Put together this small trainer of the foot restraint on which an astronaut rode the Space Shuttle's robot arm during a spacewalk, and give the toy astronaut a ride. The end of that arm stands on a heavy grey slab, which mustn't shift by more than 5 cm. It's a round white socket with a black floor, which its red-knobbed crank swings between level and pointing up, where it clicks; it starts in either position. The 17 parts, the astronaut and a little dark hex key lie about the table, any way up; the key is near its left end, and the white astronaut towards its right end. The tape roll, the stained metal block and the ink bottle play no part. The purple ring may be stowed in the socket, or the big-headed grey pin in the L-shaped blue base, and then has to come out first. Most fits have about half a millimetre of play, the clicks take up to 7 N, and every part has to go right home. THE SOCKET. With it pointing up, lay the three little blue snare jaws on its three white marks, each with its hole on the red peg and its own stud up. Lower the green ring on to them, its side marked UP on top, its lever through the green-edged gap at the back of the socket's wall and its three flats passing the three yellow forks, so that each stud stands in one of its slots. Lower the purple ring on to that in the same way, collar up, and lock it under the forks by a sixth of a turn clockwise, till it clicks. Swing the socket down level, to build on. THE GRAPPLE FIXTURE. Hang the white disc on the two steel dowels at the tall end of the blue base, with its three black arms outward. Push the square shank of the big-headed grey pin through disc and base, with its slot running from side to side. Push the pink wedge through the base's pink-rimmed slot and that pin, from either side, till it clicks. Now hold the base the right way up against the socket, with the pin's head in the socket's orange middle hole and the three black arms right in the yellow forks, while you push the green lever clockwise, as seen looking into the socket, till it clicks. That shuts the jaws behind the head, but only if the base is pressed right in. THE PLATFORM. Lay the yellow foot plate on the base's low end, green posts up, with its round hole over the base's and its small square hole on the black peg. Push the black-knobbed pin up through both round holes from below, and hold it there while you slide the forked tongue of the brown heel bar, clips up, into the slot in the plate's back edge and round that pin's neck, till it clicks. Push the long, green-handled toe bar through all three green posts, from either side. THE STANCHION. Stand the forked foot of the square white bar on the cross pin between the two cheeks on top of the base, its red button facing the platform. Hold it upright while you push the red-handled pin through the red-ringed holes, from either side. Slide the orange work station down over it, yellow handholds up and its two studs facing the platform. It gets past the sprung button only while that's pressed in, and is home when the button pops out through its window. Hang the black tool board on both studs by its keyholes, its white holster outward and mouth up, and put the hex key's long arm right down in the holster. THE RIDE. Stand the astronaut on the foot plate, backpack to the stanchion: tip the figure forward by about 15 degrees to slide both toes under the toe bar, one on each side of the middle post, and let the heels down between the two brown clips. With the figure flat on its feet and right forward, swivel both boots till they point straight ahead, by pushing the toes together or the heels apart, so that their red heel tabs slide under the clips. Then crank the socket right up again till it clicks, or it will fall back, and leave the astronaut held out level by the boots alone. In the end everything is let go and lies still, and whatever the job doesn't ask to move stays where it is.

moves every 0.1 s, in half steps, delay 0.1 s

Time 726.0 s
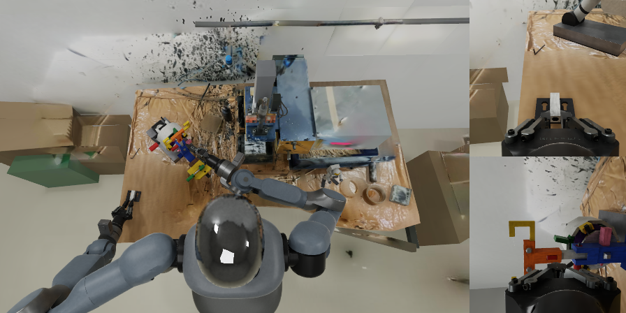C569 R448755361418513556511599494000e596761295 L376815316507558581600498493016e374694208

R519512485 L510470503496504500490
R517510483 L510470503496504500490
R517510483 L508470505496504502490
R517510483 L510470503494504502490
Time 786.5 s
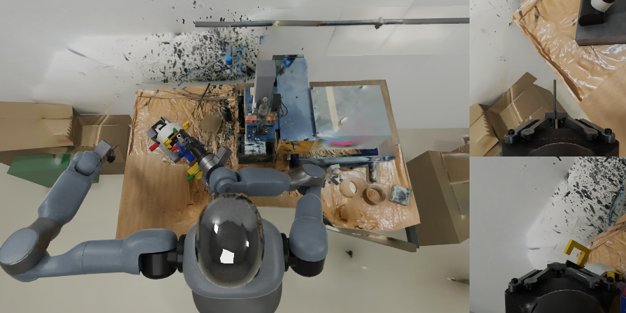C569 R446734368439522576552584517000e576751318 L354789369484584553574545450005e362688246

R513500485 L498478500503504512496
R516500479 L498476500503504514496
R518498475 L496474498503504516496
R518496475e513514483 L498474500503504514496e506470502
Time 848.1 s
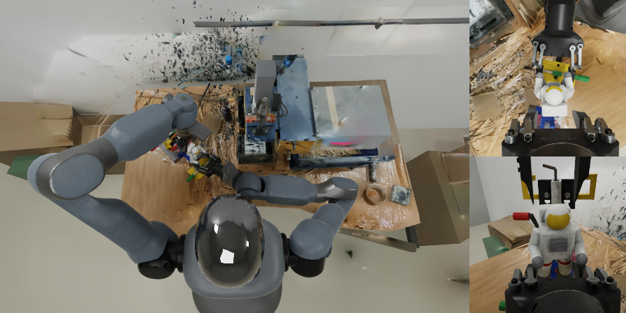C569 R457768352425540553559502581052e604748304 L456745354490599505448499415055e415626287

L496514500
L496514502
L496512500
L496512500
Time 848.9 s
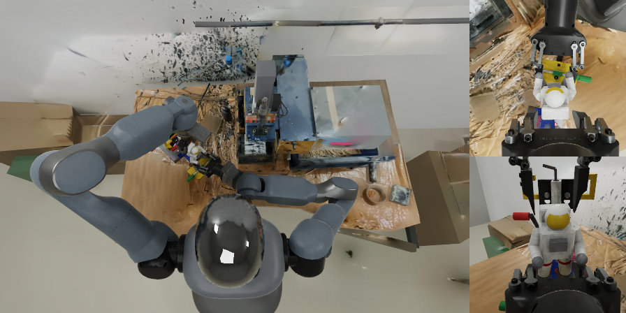C569 R457768352425540553559502581052e604748304 L456749354490599505448499415055e415627289

L496512500
L496514500
L496512500
L496510500
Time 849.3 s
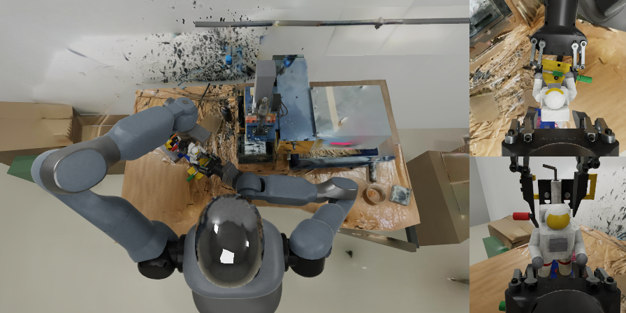C569 R457768352425540553559502581052e604748304 L455751354490599505448499415055e415627290

L498506500
L498504500
hold
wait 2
L498502500500500498471
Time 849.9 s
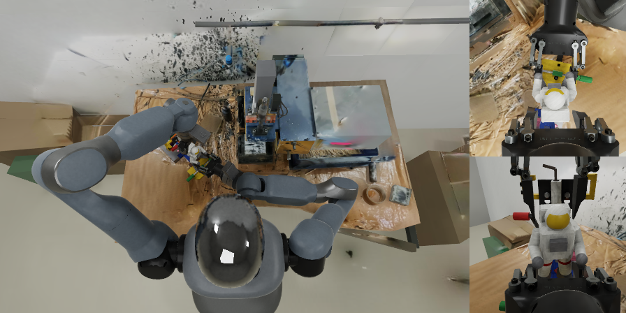C569 R457768352425540553559502581052e604748304 L455751354490599505448499415055e415627291

L498502500500500498471
L500500500500500500478
L500500500500500500484
L500500500500500500484
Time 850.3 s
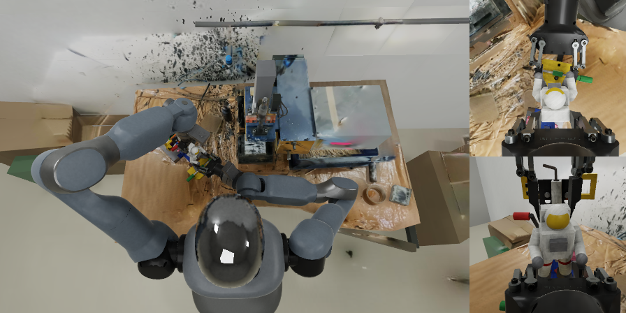C569 R457768352425540553559502581052e604748304 L455751354491599505448499415042e415628291

L500500500500500500484
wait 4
R500500500500500500514
R500500500500500500512
R500500500500500500510
hold
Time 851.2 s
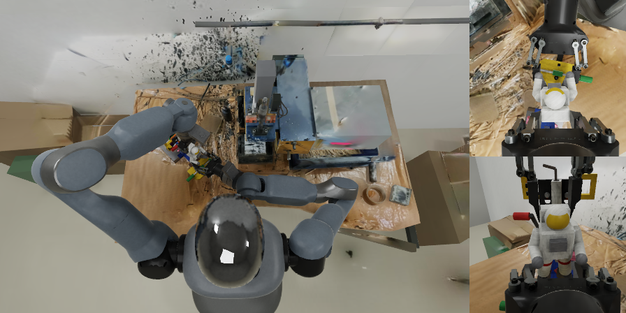C569 R457768352425540553559502581062e604748304 L455751354491599505448499415042e415628291

hold
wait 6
R506498496
R511494491
R513492489
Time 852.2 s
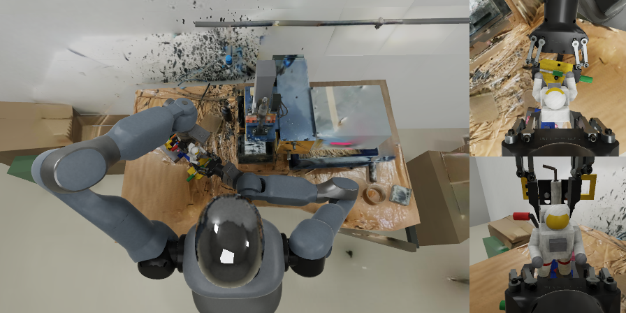C569 R458768352425540554559502581063e604747304 L455751354491599505448499415042e415628291

R511494489
R511496489e514482503
R509498491e514480505
R506498494
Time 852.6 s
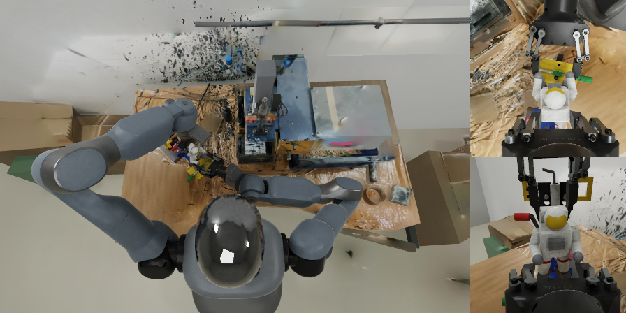C569 R461767350425540554559502581063e607745303 L455751354491599505448499415042e415628291

R506498494
R506498494 L500500500500502502490
R508496493 L500500500502504502490
R508496493 L500500500502504504490
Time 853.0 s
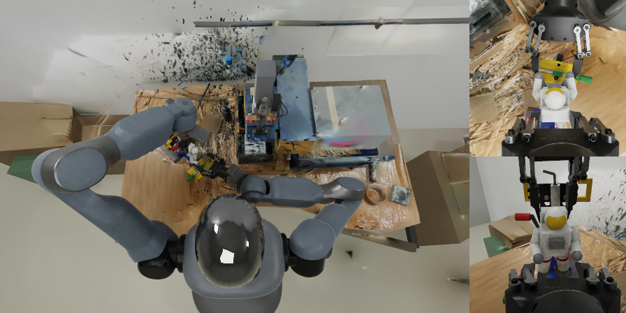C569 R462766349425540553559502581063e609743303 L455752354490599505447499415042e415627291

R508498493 L502498500502504502490
R506498494e508484505 L502498500502504502490
R506498494e508484505 L500500500502504502490
R506496494 L500500502502504504490
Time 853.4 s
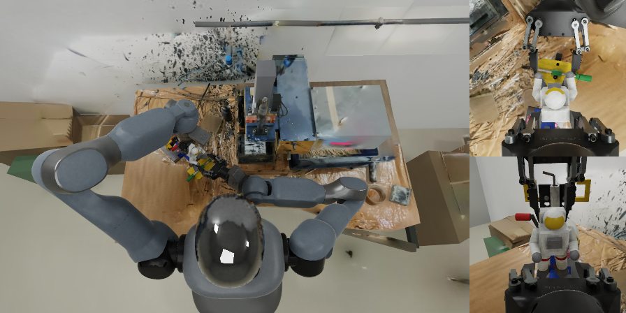C569 R463765348425539554559502581063e610742303 L455751354489599506445499416042e416627290

R508498493 L502500500502506504490
R508498493 L502498500504506504490
R508498493
R504498494
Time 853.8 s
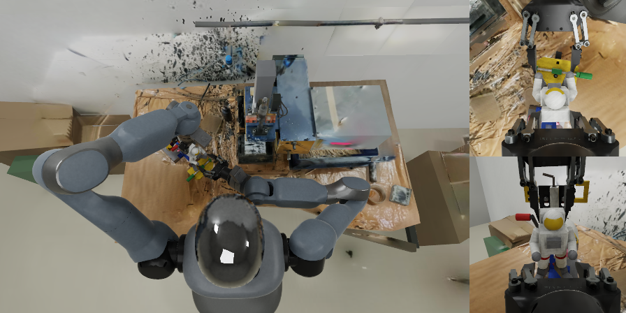C569 R465764347425540554559502581063e612740302 L455751354487599508443499418042e416626290

R502500496
R500500496
hold
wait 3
R502512496498502496538 L502500500504506504490
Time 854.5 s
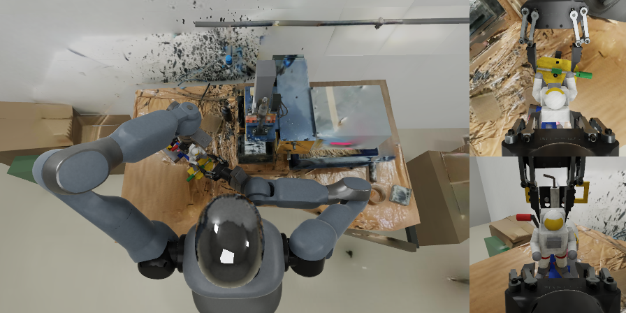C569 R465764347425540554559502581063e612740302 L455751354487599509443499418042e417626290

R505524492495502492538 L504500500507512508490
R503528486493502492528 L506500494507516510490
R503528488491504491509 L504500496507514510490
R501520490494502494500 L502500496505510508490
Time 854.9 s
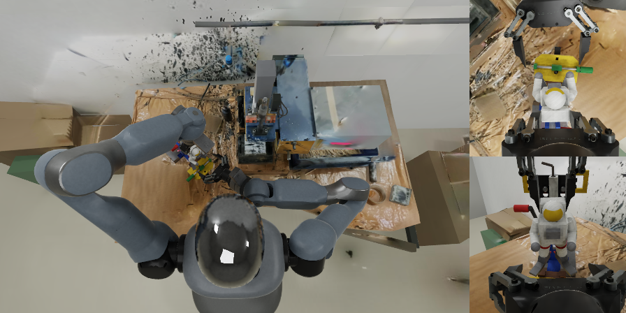C569 R467769346429545554561502579100e611741303 L456751354483597515436500423042e419625289

R500516494496502494500e493490517 L502502496502506504490
R504522494495502492500e492486521 L502504498502504504490e492506505
R502520494495502492500 L500504498502504504490e490508507
R504522496495504492500 L502508494500506502490
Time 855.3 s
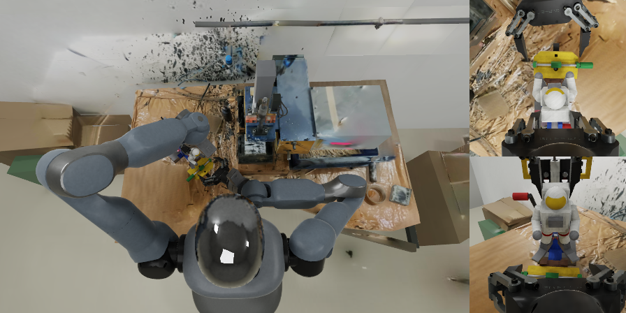C569 R467774344433552553563502578101e609740306 L456751354480596519432500426042e420624289

R502518496496502494500 L500506494500504502490
R502520494496502494500e492486521 L502506496502504502490
R502516498496502494500e492480525 L502504498
R498510498 L500508498
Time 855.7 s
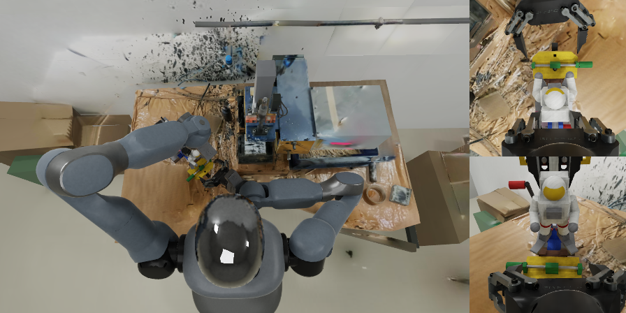C569 R468777342436557552564502577101e607740308 L456752353479596520430500428042e420625289

R500512500498502496500 L500510500e491510513
R502514498498502494500 L500514498e489512517
R500510498e490484521 L500514494
R500510500498502496500e492478523 L500512496
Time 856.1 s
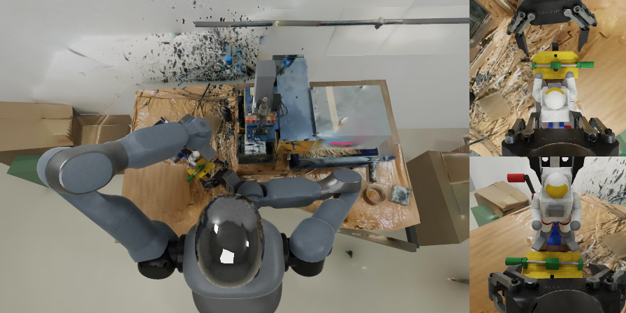C569 R468780342438559552565501576101e605739310 L457753353479595521430500428042e419626291

R500508502 L500512498
R498508500498500498500 L500512498
R500510500498502496500 L498512496
R500508500e491484517 L498510496
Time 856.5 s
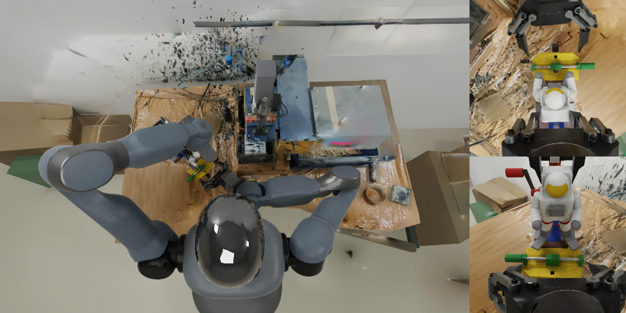C569 R469782342440562552566501575101e604737313 L457755353479595521430500429042e419626292

R498506500498500498500e493480519 L498510496
R500508502 L498510498e491512515
R500508502498502496500 L498512498e491512515
R500510500 L500512496
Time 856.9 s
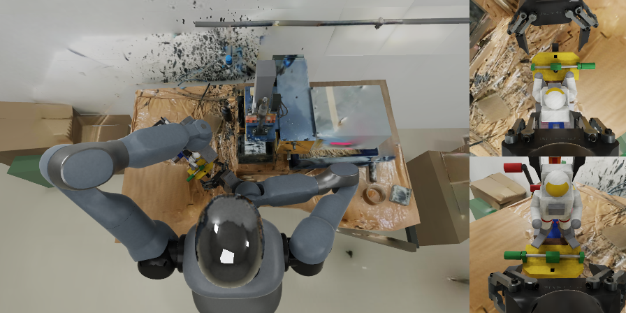C569 R468783342441563551566501575101e603735315 L457756353479595521430500428042e418627293

R498508500500500498500 L500512496
R500508500e493484515 L500510498
R500504498e493484515 L498506498
L498504498
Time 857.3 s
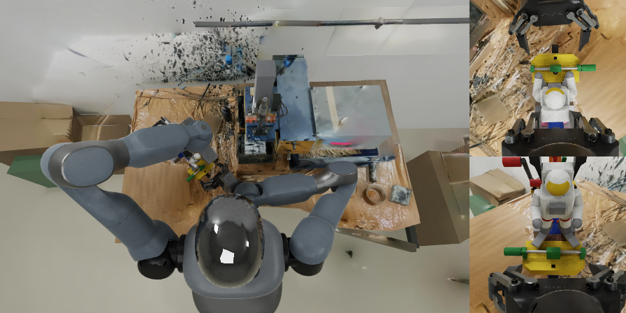C569 R469785341442564551567501575101e602734316 L457758353479595521430500428042e418628294

L498504498
hold
hold
hold
hold
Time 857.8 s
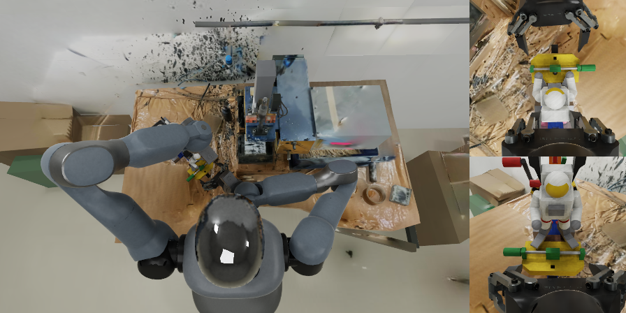C569 R468785341443564551566500575101e601733317 L456758353479596520430500428042e418628294

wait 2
L500498496
L502496494500502500490
L502494494
L504498496
L506502496
L506502498
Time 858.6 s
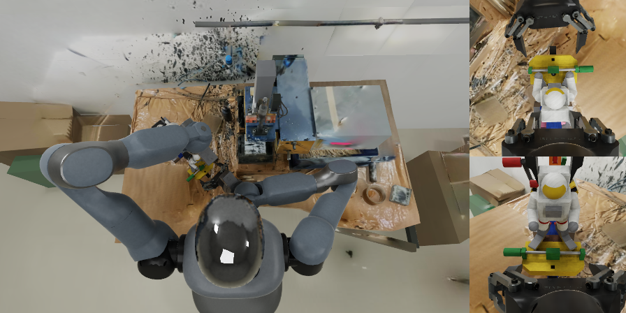C569 R468785341442564551566500575101e601733317 L457758352479596521430500429042e418628294

L506504496
L506506496
L508506493
L508506493
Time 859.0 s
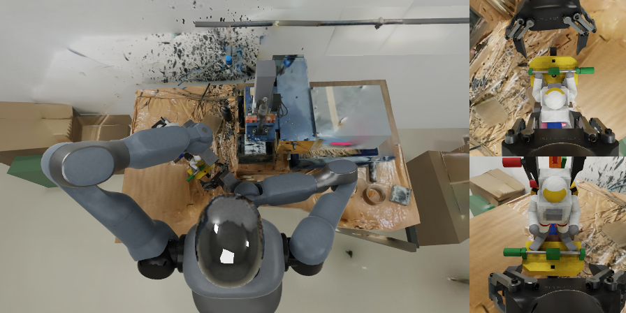C569 R468785341442564551566500575101e601733317 L457759351479595521430500429042e418628295

L508504493e492506505
L508504493e492506505
L507504491
L506502494
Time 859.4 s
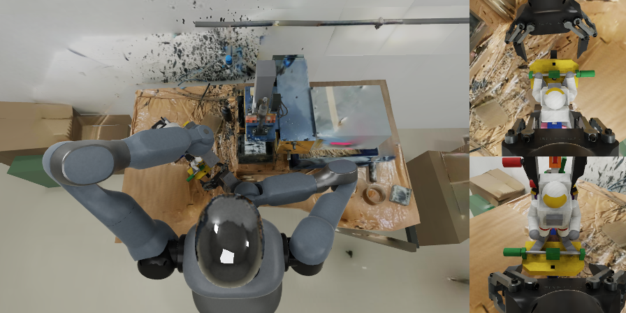C569 R468785341443564551567500575101e601733317 L458760350479595521430500429042e418629295

L506502494498502498490
L508502495
L508502495
L506502496498500498490
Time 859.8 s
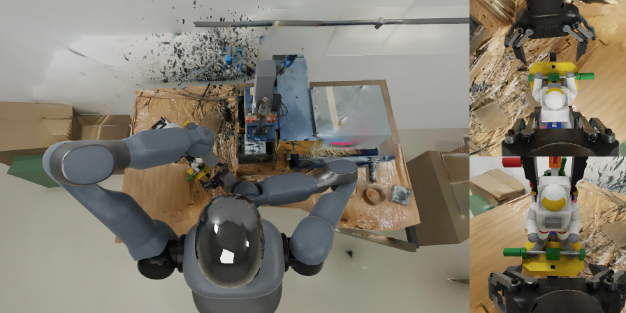C569 R468785341443564551567500575101e601733317 L459760349480596520429500429042e417629296

L506502496498500496490
L504502496496500494490
L502502498494500494490
L498502502494498494490
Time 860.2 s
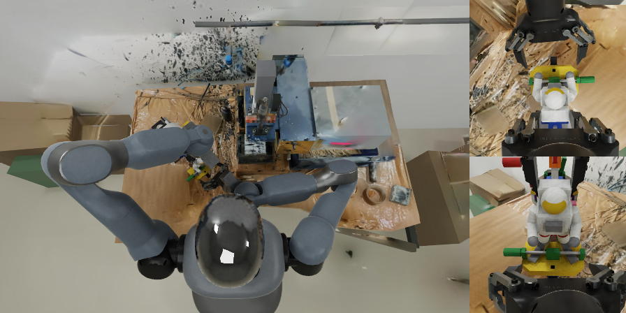C569 R468785341443564551567500575101e601733317 L460761349482597518429500430042e416630296

L498504502493498492490
L496504502491500491490
L496502500494500494490
hold
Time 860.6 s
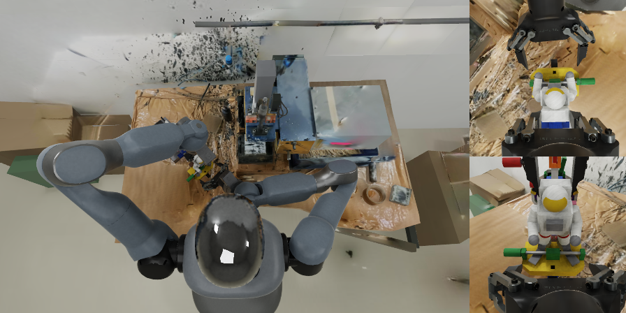C569 R468785341443564551567500575101e601733317 L459761350488598514429501430042e412632295

hold
hold
L498502498498500498490
L496502498496500494490
L494502500493500492490
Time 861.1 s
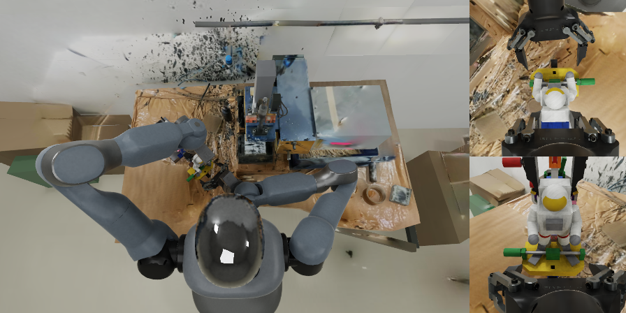C569 R468785341443564551567500575101e601733317 L459761349489599513429501429042e411632295

L492502505493500492490
L492502507493500492490
L494504506493500492490
L494504506493500492490
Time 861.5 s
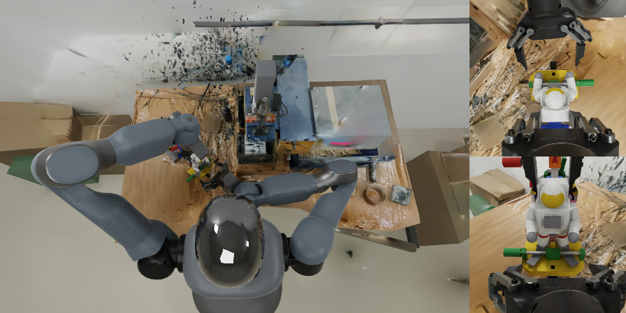C569 R468785341443564551567500575101e601733317 L458762350494600508429501430042e407635295

L494502506493500492490
L494502506494500494490
L494502506496500494490
L494502506496500494490
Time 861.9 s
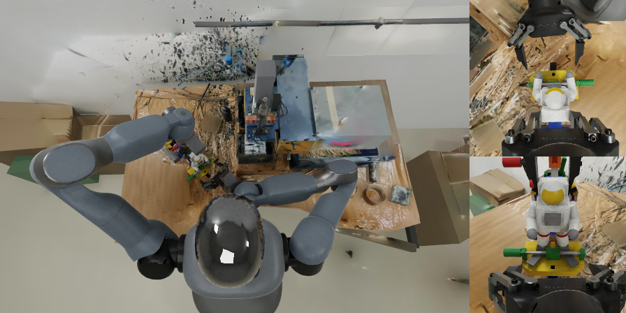C569 R468785341443564551567500575101e601733317 L457762351498600503429501430042e404637296

L494504506494500494490
L494504506494498494490
L496502502
L500502500
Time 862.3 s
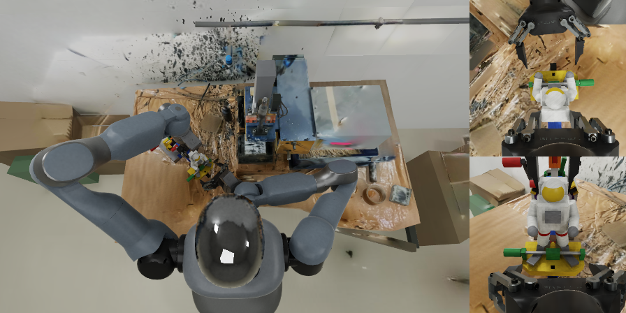C569 R468785341443564551567500575101e601733317 L456763352502600500430501429042e402639296

hold
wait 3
R490510507
R483518511
R489516509
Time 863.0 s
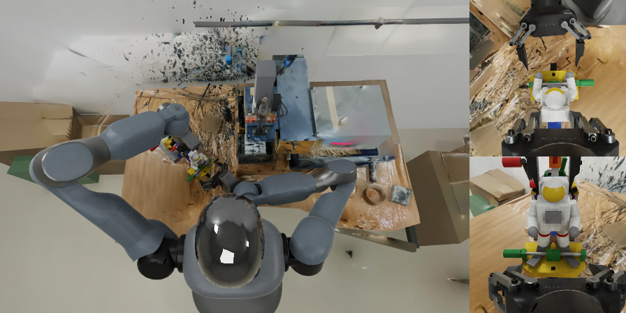C569 R467786343442564551566500575101e600734318 L456763352502600500430501429042e402639296

R490514505
R488512505502500498500e485498511
R488512505e487496511
R492508507
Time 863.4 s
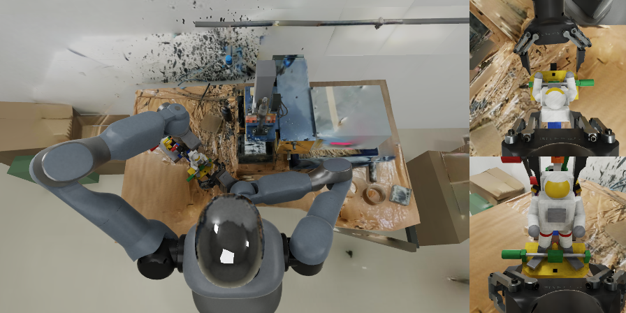C569 R465788343443564551567500575101e597735319 L456763352502600500430501429042e402639296

R496506504
R494506504
R492508505
R494508504
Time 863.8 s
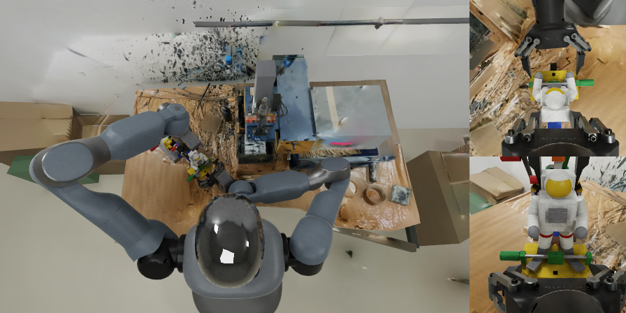C569 R463789345443564552567499575101e596735320 L456763352502600500430501429042e402639296

R496508502
R496504500
R498504500
hold
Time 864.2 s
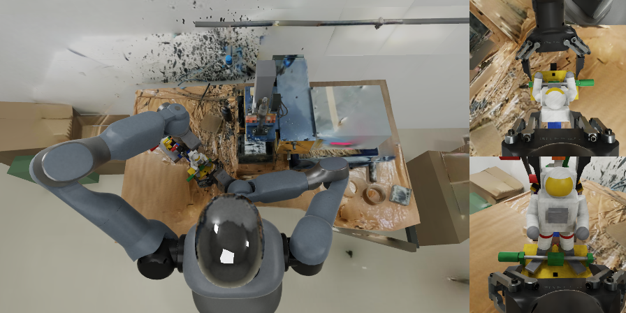C569 R463790345443564552567499575101e595735320 L456763352502600500430501429042e402639296

hold
R504498496500498502481
R505496492498498502481
R508498493498498500486
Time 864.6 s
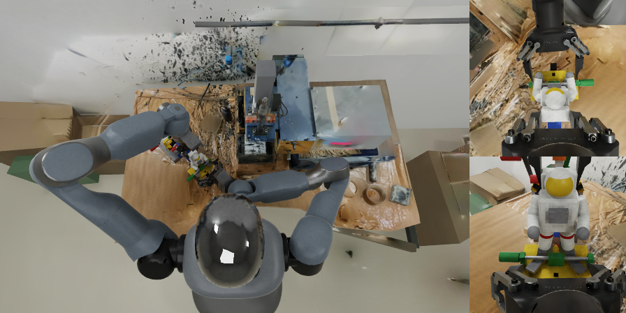C569 R463790345442564551566500575091e595735320 L456763352502600500430501429042e402639296

hold
hold
hold
hold
